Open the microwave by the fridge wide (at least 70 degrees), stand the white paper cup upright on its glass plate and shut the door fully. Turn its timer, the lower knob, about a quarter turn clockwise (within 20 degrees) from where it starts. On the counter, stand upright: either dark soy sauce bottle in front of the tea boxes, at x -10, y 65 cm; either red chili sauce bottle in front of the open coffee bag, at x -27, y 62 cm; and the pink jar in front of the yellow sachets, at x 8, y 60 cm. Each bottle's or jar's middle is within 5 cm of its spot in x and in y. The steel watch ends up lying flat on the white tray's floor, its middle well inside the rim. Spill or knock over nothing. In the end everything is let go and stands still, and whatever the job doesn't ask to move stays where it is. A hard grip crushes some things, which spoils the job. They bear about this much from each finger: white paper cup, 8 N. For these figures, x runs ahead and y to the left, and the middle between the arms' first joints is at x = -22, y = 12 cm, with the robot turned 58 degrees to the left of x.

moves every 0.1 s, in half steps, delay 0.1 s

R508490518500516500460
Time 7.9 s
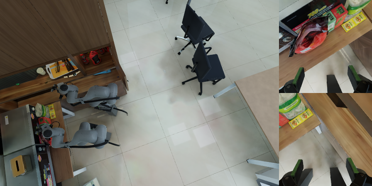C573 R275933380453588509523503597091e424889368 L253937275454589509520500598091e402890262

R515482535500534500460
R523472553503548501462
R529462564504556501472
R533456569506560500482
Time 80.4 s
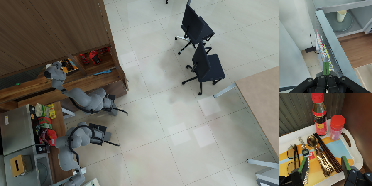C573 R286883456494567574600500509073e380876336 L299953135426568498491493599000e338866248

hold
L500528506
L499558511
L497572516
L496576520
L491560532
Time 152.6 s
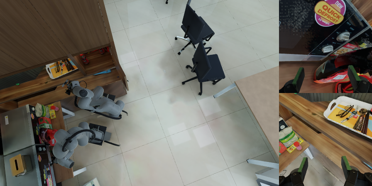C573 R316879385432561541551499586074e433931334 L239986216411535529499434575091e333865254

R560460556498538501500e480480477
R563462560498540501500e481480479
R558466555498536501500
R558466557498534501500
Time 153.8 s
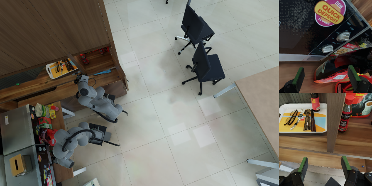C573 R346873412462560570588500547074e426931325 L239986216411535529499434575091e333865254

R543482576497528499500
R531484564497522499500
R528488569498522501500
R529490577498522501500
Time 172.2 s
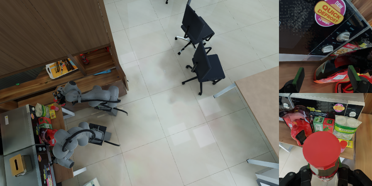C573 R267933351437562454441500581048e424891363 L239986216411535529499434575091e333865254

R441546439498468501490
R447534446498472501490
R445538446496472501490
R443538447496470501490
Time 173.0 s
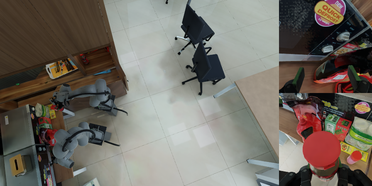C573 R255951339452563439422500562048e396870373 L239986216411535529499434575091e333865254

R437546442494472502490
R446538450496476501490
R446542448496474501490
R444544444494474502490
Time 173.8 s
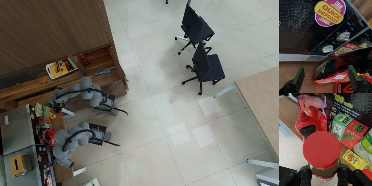C573 R242969327466564431410499544048e363863374 L239986216411535529499434575091e333865254

R446546437492474502490
R454536443494478500490
R452540442494480500490
R451544440494480500490
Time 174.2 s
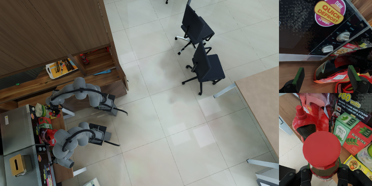C573 R236978322472564428407500536048e347865374 L239986216411535529499434575091e333865254

R450548436494478502490
R458538442494480502490
R458544442494480502490
R458548442494480502490
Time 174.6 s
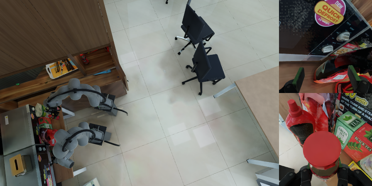C573 R230987316478563426404500529048e334870373 L239986216411535529499434575091e333865254

R458554440494480502490
R464544446496482501490
R470544451496482499490
R475538455496484501490
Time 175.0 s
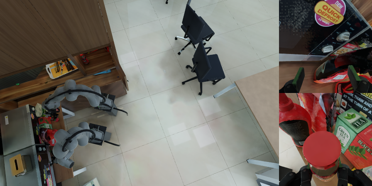C573 R225997311482563424403500524048e322876372 L239986216411535529499434575091e333865254

R481530460496484501490
R486524464498486501490
R492512469498488501490
R497506472498488501490
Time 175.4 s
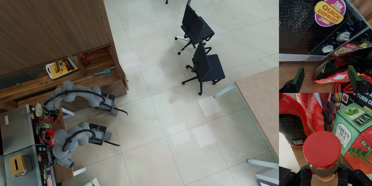C573 R222999308484562423402500521048e315880371 L239986216411535529499434575091e333865254

R500502475498488501490
R501500477498490501490
R503500478498490501490
R505500477498490501490
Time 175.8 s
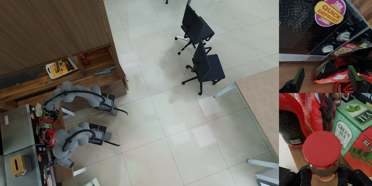C573 R221999307485562423402500520048e313883371 L239986216411535529499434575091e333865254

R506504479498490501490
R508508480500490500490
R511508482500490500490
R512508484500490500490
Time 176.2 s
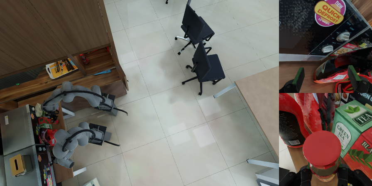C573 R220999307485561423402500519048e312883371 L239986216411535529499434575091e333865254

R512508484500492500490
R514508485500492500490
R514508485500492500490
R514508485500492500490
R512508486499492498490
R513508487501494497490
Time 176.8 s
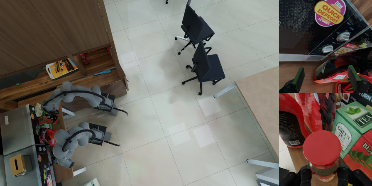C573 R220999306485561422402499518048e312883371 L239986216411535529499434575091e333865254

R510508493
R510508497
R509508501
R508508504
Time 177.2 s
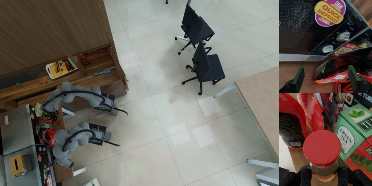C573 R221999304487561422401499516048e312884370 L239986216411535529499434575091e333865254

R508508504
R508508504
R508508504501500497530
R508508504501500497530
R508508504501500497530
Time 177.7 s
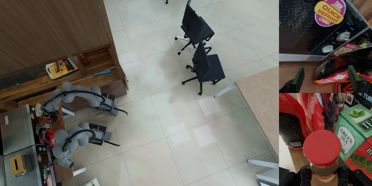C573 R221999304487561422401499516055e311884370 L239986216411535529499434575091e333865254

R506504504501500497523
R499494509500500500514
R494486508
R494484508
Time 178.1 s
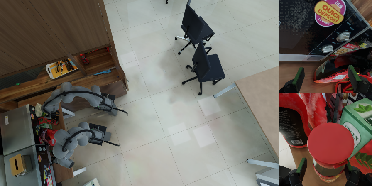C573 R222999304488562422401500515078e311885370 L239986216411535529499434575091e333865254

R497484503
R501486502
R503488501
R503494501
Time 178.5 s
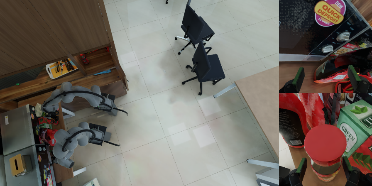C573 R221999305488561422401499515078e311884370 L239986216411535529499434575091e333865254

R505498503
R505502503
R515492529
R526480555
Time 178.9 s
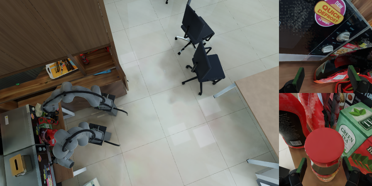C573 R221999305488561422401499515078e312883371 L239986216411535529499434575091e333865254

R531472570
R547462573500502500513
R559458565500502500513
R568460554500500500511
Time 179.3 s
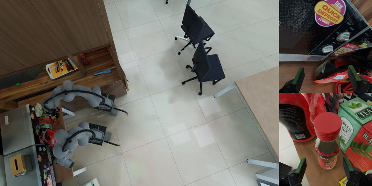C573 R225999315488561422401501516089e316880373 L239986216411535529499434575091e333865254

R557470534
R554474523
R549480514
R545484511
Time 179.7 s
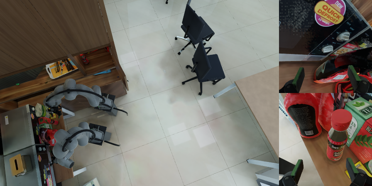C573 R233999319488561422401502516091e323875375 L239986216411535529499434575091e333865254

R539484511
R533486510
R526486510
R522488510
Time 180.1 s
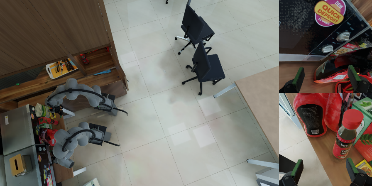C573 R238998320489562422401502516091e327873375 L239986216411535529499434575091e333865254

R520488508
R518488509
R515490508
R508492506
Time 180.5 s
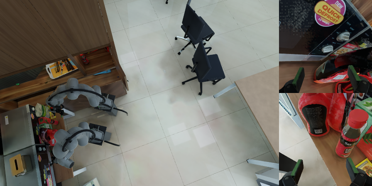C573 R241997321489562422401502516091e330871375 L239986216411535529499434575091e333865254

R504494505
R499496504
R499496503
R497496503
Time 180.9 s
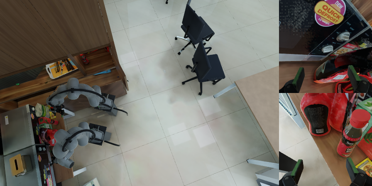C573 R242996321489562422401502515091e331870375 L239986216411535529499434575091e333865254

R496496501
R496496499
R497498497
R499498496
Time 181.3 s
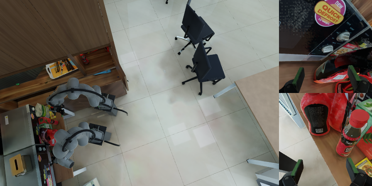C573 R242996322488561422401500515091e332870375 L239986216411535529499434575091e333865254

hold
hold
hold
hold
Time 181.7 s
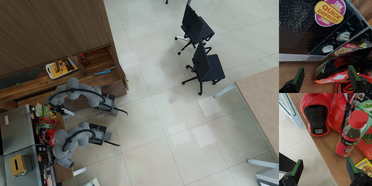C573 R242996322488561422401500515091e332870375 L239986216411535529499434575091e333865254

hold
hold
hold
hold
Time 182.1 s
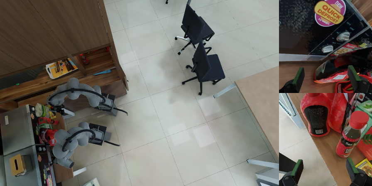C573 R242996322488561422401500515091e332870375 L239986216411535529499434575091e333865254

hold
hold
hold
hold
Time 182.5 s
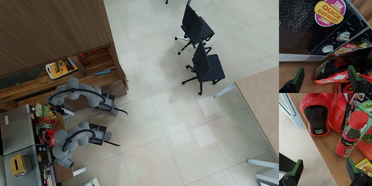C573 R242996322488561422401500515091e332870375 L239986216411535529499434575091e333865254

hold
hold
hold
hold
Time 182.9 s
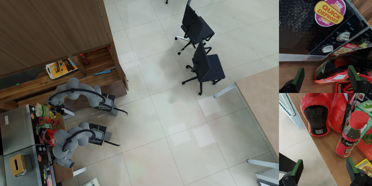C573 R242996322488561422401500515091e332870375 L239986216411535529499434575091e333865254

hold
hold
hold
hold
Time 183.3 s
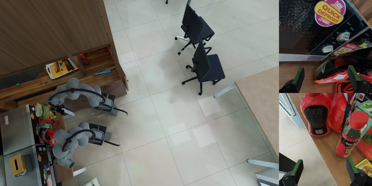C573 R242996322488561422401500515091e332870375 L239986216411535529499434575091e333865254

done
